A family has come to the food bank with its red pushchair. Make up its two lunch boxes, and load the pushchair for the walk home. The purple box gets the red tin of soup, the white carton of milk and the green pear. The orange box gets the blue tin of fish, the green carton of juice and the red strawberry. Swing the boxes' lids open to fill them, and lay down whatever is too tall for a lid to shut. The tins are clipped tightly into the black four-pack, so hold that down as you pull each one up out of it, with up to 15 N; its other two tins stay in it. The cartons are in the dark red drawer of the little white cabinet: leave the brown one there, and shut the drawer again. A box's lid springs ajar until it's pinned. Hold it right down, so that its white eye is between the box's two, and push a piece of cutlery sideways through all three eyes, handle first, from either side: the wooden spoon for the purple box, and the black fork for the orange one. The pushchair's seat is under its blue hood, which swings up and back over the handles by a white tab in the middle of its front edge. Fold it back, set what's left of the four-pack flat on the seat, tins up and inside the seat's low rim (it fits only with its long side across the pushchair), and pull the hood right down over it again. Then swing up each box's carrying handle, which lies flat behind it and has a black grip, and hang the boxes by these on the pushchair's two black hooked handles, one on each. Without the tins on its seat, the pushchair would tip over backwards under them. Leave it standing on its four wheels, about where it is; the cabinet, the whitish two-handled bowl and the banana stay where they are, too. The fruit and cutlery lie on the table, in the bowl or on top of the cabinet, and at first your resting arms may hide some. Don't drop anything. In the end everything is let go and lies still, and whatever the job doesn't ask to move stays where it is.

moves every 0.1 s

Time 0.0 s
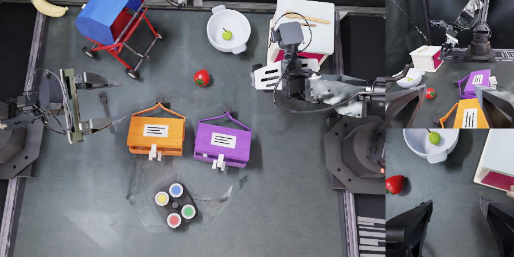C574 R547706351478578558597510524064 L465680320597514521480493598063

R501503477501492499460 L493516490498500504460
R501506453501483499460 L486532481496499508460
R499505432502474500460 L480545471494500513460
R500505426503470501469 L477551469493499516470
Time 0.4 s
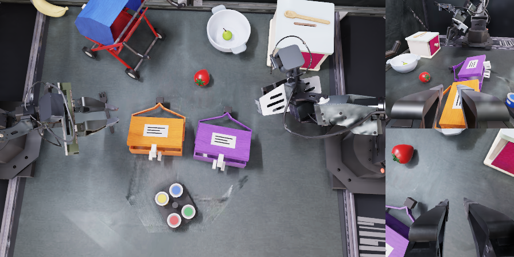C574 R547709335467578553590508543010 L459691314595525521480496598009

R501507425503468501481 L477553470493498518483
R502507425504467501500 L476554470492498519500
R502507426504467501500 L481548476495498515500
R503507426505466500500 L486541480497499511500
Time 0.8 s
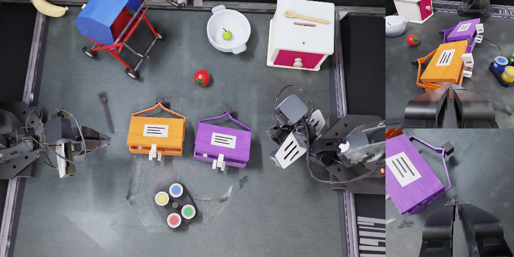C574 R546712308448576539566507575000 L452709304587545519478500598000

R502508434505471498500 L496529490499499505500
R500509442506475497500 L504521496
R494511464504485498500 L506511499
R487509480502493499500 L504504501
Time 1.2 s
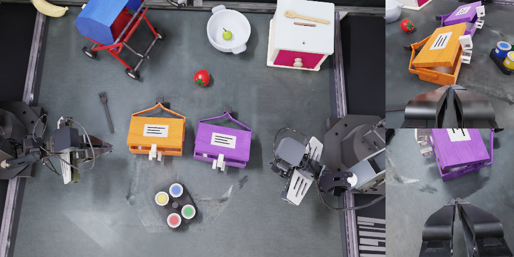C574 R546716291442576528544501590000 L452716302585549519478500598000

R488504491 L503499500
R492500496 L502498500
R495497498 L502498499
R496496498 L502498500
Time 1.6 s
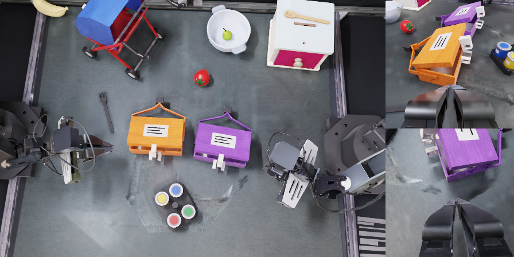C574 R544717290442577528543500590000 L452716302585549519478499598000

R496496498
R496496498 L502498499
R497498499
R498499499
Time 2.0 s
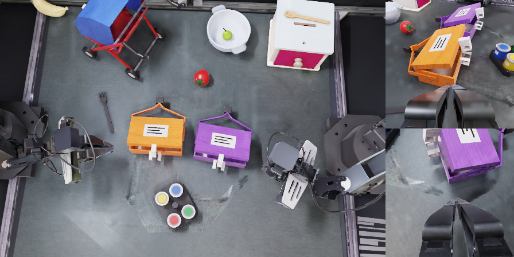C574 R544717289441576527543501590000 L453716302585548519478500598000

hold
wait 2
R496503501502500505500 L505505502
R492506503504500510500 L511511504
R491509505507498512500 L517511505
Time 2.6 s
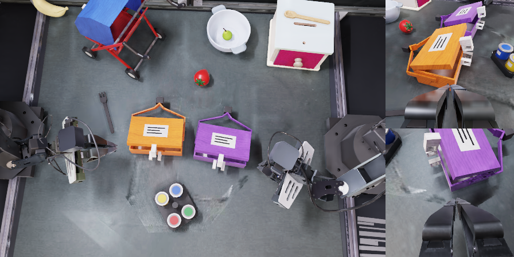C574 R540717290436570531546503589000 L455718303585548520477500597000

R492510506509497512500 L520507505
R491508507508496509500 L518503504
R490506507506496505500 L515501503
R491504508504498502500 L508501500
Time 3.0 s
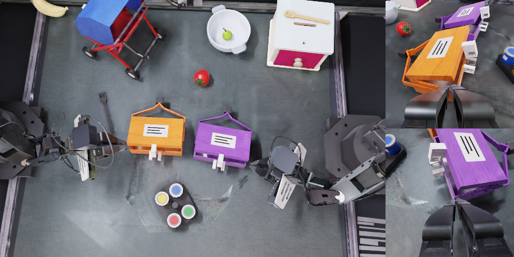C574 R536719292428560533543502590000 L461719304585548520478499597000

R493503510 L503501499
R497502506 L503493503
R499501503 L505484507
R499493505 L506476515
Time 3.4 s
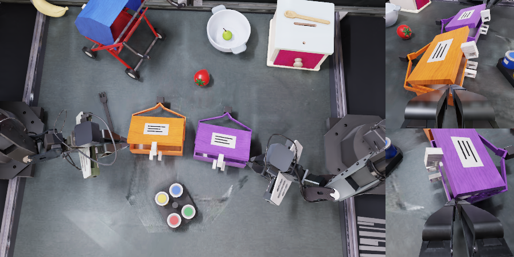C574 R534719294428560534543500590000 L462717306585549520478499598000

R498485509 L505473521
R498476517 L504474528
R499473524 L502477530
R502474530 L501484531
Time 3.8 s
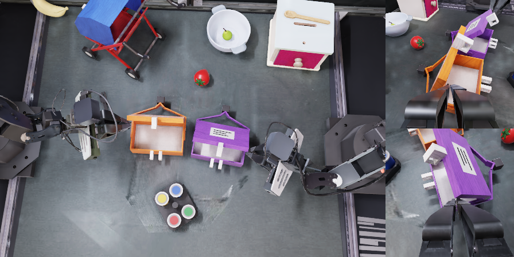C574 R533711299427560534542500591000 L464709316585549520477500597000

R505479533 L501490531
R508487534 L501495520
R510495535 L501497508
R508500522 L502498498
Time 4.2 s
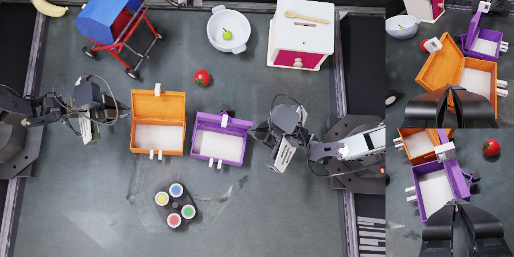C574 R535706311427559534544502590000 L464707323585549520477499597000

R506503510 L502498498
R505503499 L502498498
R505504499 L502497499
R504504499
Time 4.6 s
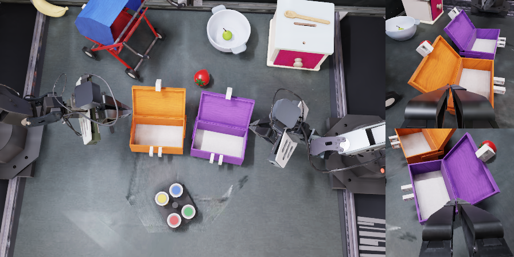C574 R535706312427559534544502590000 L464707323585549520478499597000

R504504499
R503503499
R502502499
hold
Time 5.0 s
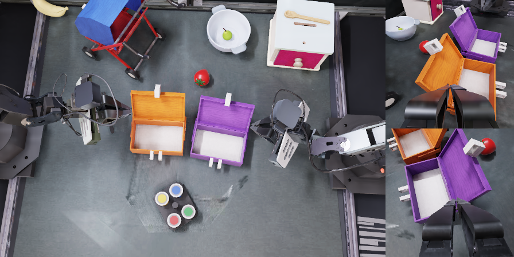C574 R536706313428560534543501590000 L464707323585549520478499598000

hold
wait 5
R506491485500501499500
R512484470499503499500
R491487454494515499500
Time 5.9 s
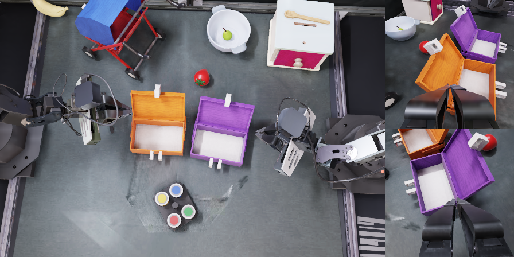C574 R538704306430561536546501589000 L464707323585549520478499597000

R469494450490528498500
R458502453489536496500 L491495494
R456505457488539495500 L482490488
R458506460487541495540 L489492473499504501500
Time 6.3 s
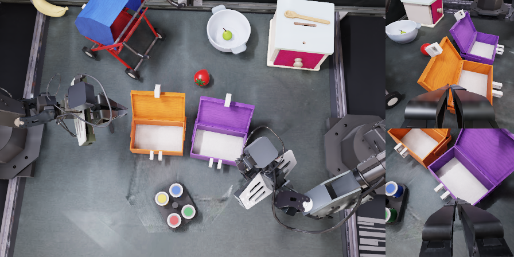C574 R524706290452570553579507561005 L462703320586547520478498598000

R460506462486542495540 L498498461498507501500
R461505464486542496539 L511504456498512500500
R460504466486542496520 L521506457499516498500
R460503466487541496507 L525507463501518498500
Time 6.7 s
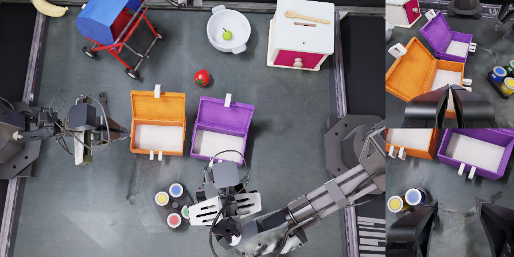C574 R511710277486581557599508514049 L465704306588547506492502600000

R460502465487539497500 L525507465502519498500
R461501466488535498500 L524507465502521498500
R463501468489531498500 L525506464502522497500
R466501472491525498500 L527507462502524496500
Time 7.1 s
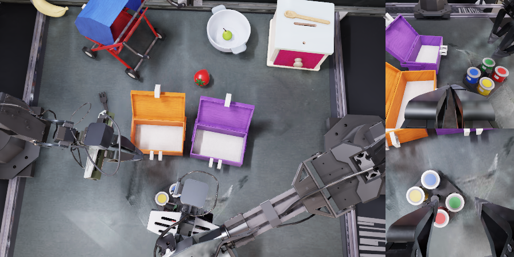C574 R498714265512588547596502473049 L474707293588545484517503599000

R469501475493520499500 L530506459502526495500
R479504484495512501500 L534508452502529495500
R487507493497506502500 L537509448501529495500
R491500497498502503500 L533512453501524496500
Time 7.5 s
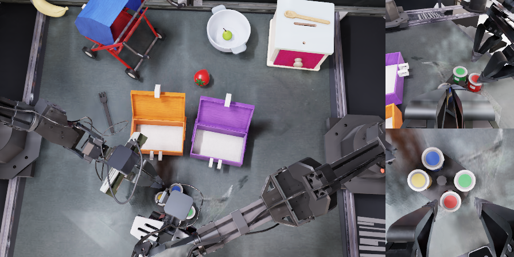C574 R492719259519589542592498461049 L485711276580541456548501588000

R493494501499502503500 L528513461500517497500
R495489501499502503500 L517515474500509498500
R495489502499502503500 L508516485500505498500
R495488501498501503500 L503509494
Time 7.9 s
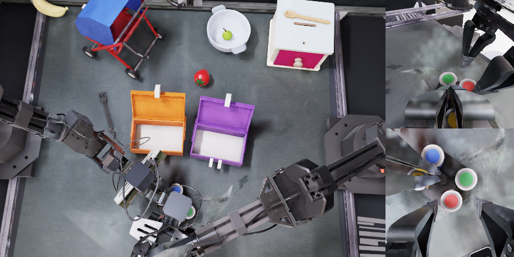C574 R491720259519589542592498461049 L490717268575541447557500582000

R495488502498501503500 L501501497
R496489502499501503500 L501497499
R496490502499501503500 L501496499
R497490501 L500496499
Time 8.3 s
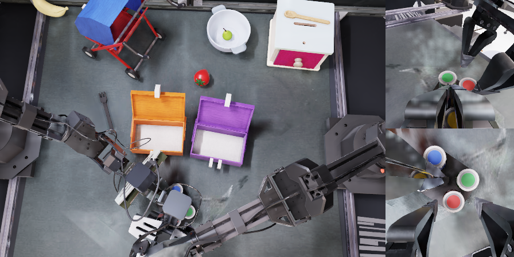C574 R491719259519589541592499460049 L491718267575540447558500582000

R498491499 L501496499
R499494500 L500496499
R500498500 L499497499
L500497499
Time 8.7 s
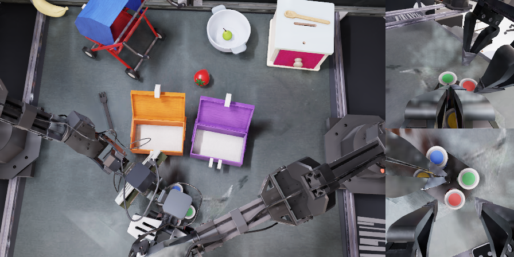C574 R490717259517590541592500460049 L491718267575540447558500582000

L499497499
L500498500
hold
hold
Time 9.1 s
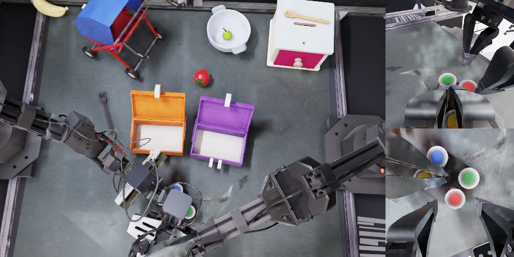C574 R490717259517590540592501460049 L491717267575539447558500582000

hold
hold
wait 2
R500512500 L499508500
R500523502 L499515500
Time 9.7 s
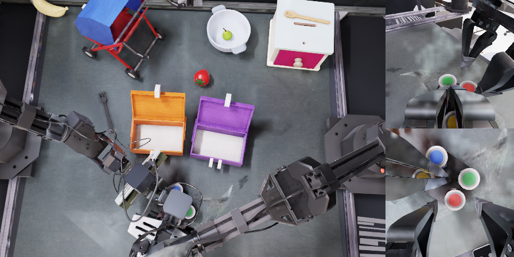C574 R490720259517590541592501460049 L491717267575538447558499581000

R500524500 L497521501500499503500
R500521500 L494523502500499504500
R501516500 L491524503502499506500
R501516500 L489525503502500507500
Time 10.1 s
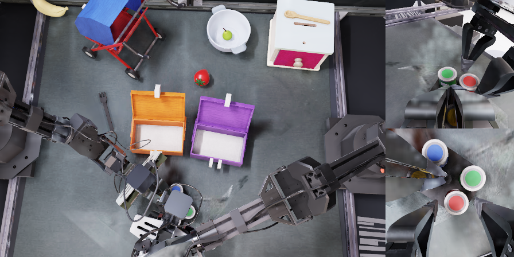C574 R490725259516590540592501460049 L491721267575539447557499582000

R501512501 L487528503503500509500
R502510501 L484533504504500510500
R502509501 L484533504503500510500
R502507501 L485532504503500510500
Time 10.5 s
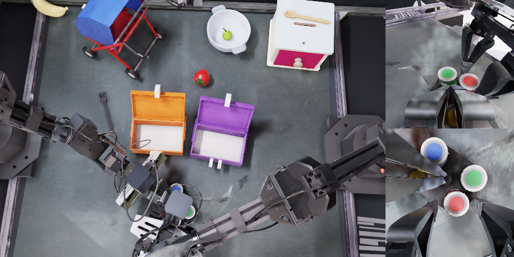C574 R490726259516590540592502460049 L491721267575539447557499582000

R501507500500500498460 L485532504503500510500
R501506501501500498460 L485531504503500510500
R501506500501500499464 L485532503503500510500
R500506500500500499467 L485531504503500509500
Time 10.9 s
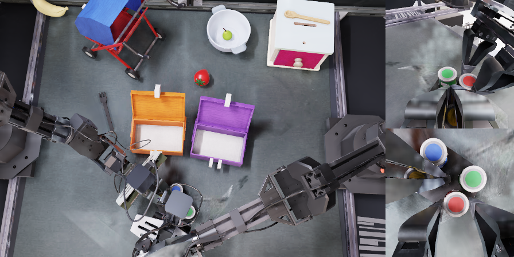C574 R490726259517590540592501460033 L491721267575539447557499582000

R500505501500500499467 L485532504504500510500
R500505500500500499467 L485532504503500510500
R499500500500500500490 L485531504503500510500
R497495500500500501490 L485532504503500510500
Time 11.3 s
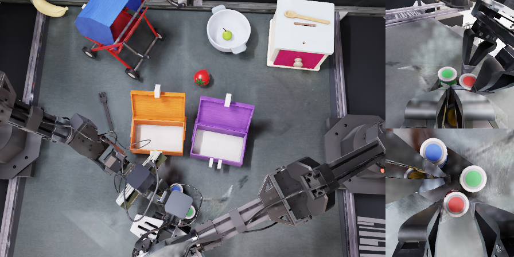C574 R490726259517590540591501459033 L491721267575539447557499582000

R495491499500499503490 L485532504504500510500
R494486500500499504490 L485532503504500510500
R496478500500500503490 L485532503503500510500
R497469500 L485532504503500510500
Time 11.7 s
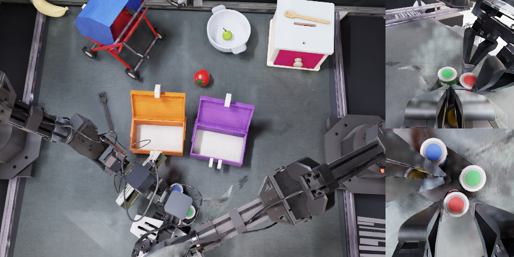C574 R490725259517590541591501459033 L491721267575539447557500582000

R498462501500500501490 L485531504503500510500
R500460499 L485531504503500510500
R501464499499500500490 L490518503502500507500
R501469499 L495504501501500504500
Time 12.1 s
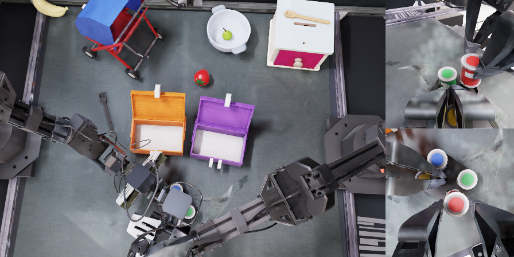C574 R490714259518590541591500459033 L490721267575540447557500582000

R501479500 L499494500500500501500
R500489500 L503485498499500499500
R499494500 L504487499
R498494500 L503493499
